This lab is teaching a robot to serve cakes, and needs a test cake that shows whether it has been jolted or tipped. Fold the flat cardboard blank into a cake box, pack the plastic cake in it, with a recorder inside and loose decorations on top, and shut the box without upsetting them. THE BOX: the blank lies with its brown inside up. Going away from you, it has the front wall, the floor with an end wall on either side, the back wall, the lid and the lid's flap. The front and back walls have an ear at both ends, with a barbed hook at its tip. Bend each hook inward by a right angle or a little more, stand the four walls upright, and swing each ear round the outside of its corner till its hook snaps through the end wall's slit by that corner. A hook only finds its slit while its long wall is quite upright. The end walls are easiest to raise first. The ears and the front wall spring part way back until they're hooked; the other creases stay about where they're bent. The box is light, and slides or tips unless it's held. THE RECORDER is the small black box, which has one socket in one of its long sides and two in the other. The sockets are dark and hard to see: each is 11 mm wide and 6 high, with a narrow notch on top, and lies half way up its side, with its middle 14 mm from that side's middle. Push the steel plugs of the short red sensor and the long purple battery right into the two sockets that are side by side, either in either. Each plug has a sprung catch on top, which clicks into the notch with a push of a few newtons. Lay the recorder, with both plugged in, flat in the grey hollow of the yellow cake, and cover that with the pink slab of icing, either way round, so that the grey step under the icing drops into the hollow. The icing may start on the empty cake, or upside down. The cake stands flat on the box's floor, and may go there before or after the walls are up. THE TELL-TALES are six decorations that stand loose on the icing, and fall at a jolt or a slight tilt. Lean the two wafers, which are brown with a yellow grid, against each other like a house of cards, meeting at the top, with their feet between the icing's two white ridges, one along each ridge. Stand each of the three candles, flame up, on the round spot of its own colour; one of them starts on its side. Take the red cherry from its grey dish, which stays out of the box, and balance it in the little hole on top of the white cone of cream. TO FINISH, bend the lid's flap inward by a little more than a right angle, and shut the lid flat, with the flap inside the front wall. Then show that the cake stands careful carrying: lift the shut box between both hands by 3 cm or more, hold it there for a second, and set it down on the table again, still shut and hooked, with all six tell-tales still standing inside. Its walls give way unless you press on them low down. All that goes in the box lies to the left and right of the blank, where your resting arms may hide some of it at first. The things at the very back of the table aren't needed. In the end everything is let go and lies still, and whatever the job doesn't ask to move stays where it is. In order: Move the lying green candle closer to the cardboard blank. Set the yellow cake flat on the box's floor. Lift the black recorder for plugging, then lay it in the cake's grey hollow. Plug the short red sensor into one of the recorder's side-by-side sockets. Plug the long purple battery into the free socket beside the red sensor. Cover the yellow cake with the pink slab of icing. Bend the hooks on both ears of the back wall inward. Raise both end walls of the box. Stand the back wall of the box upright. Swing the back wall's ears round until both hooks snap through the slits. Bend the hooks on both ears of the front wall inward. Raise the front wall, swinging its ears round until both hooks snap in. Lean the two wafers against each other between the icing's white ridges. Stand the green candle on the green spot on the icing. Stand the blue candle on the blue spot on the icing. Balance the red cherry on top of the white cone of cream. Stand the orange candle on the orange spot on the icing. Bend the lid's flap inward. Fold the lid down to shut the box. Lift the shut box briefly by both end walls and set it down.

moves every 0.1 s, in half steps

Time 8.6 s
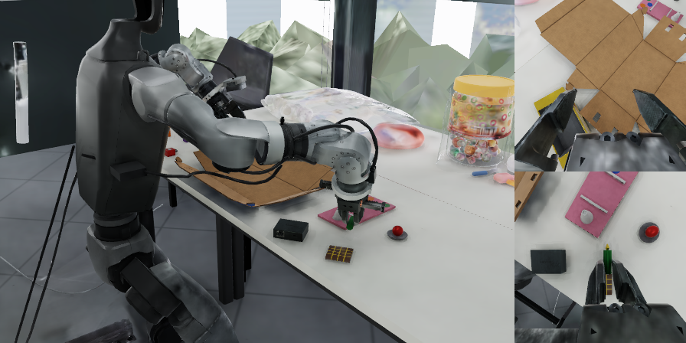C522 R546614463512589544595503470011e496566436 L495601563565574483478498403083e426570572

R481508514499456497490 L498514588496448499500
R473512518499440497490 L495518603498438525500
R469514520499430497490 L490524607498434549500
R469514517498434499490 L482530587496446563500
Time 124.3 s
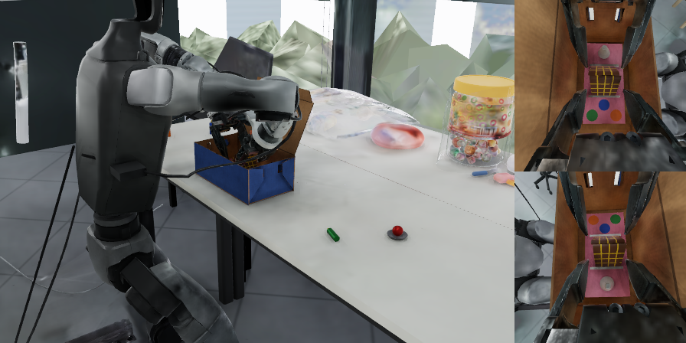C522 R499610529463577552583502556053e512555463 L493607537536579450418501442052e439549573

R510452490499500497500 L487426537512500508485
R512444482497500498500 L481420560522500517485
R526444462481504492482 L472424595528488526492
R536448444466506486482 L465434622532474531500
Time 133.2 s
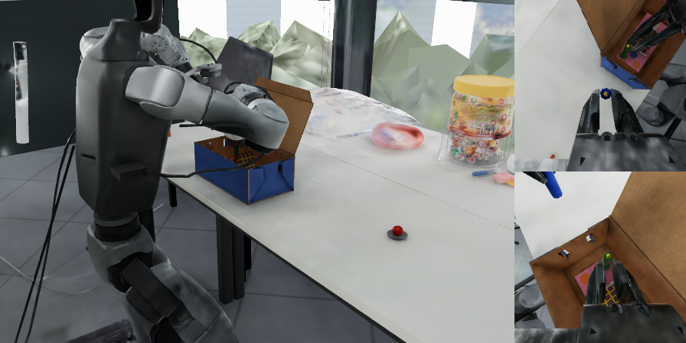C522 R492607549497568573600501503011e509572475 L475594570550585482466500406014e411549572

R499496502
hold
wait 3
R499506497
R501510496503500499490
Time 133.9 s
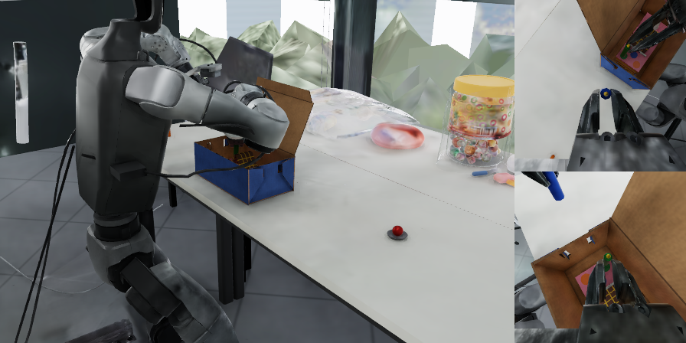C522 R492607549497568573600500503011e509572475 L475594570550585482466500406014e411549572

R501512496
R499512497
R498510499
R499510497
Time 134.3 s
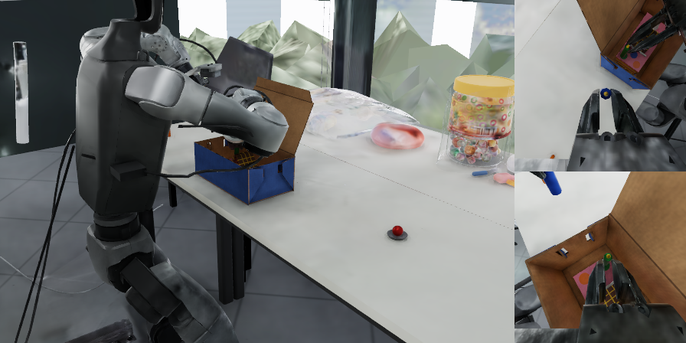C522 R492609549498567574600500503011e509573474 L475594570550585482466500406014e411549572

R498508499
R498506499
R498506499
R499504497
R499504497499500502514
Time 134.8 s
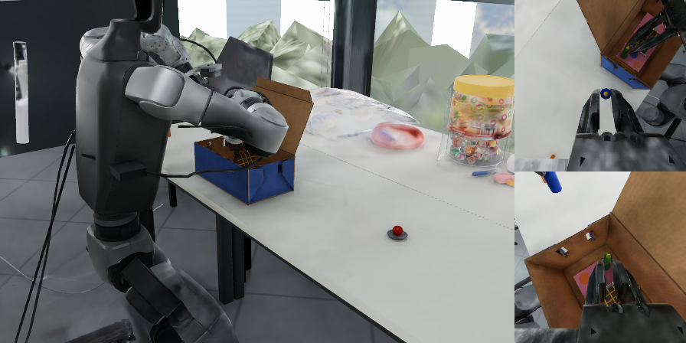C522 R492609549497567574600500504012e509574474 L475594570550585482466500406014e411549572

R501504498499500502513
R501504498500500500510
hold
hold
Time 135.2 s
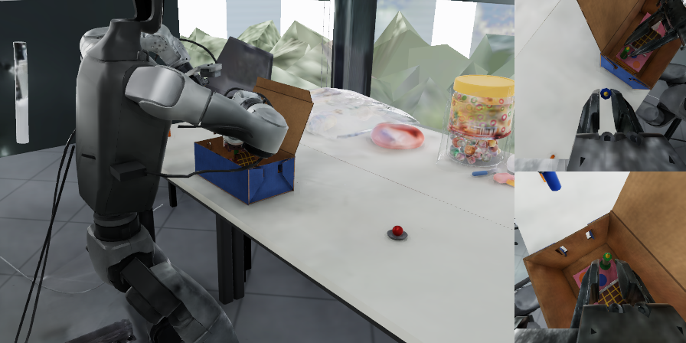C522 R492610549497567574600500504023e509573473 L475594570550585482466500406014e411549572

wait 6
R500490500
R499480502
R498460492 L505494489497500493490
R497444483 L512490479496500485490
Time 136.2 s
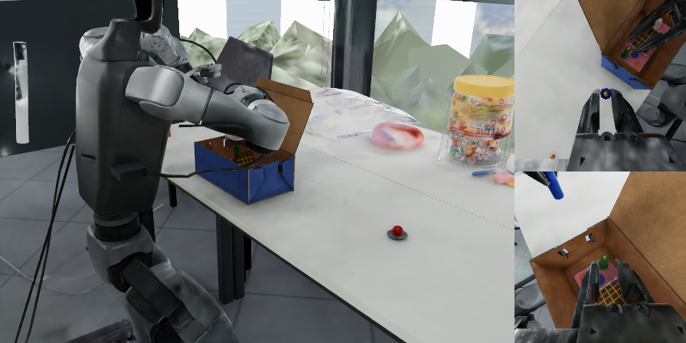C522 R493605548498567574600499503023e509572471 L475594569551584482467500406014e410549571

R518442459511510502521 L526478455489502473490
R538448441521520505521 L538470437486502464490
R566458421529534503510 L551480411489502470490
R577458415536538500500 L559496395492502480490
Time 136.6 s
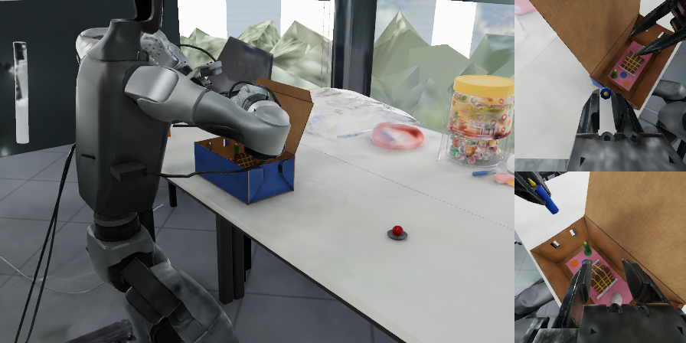C522 R503600535510560579599502485043e508568455 L483591558565572478466501406014e411550571

R590462411533542494500 L552532395500502507490
R593462413530542491500e440464396 L536566408507500532490
R596466416524544492500e444456423 L513582434512500542490
R601470412518546491500 L498586460512498542490
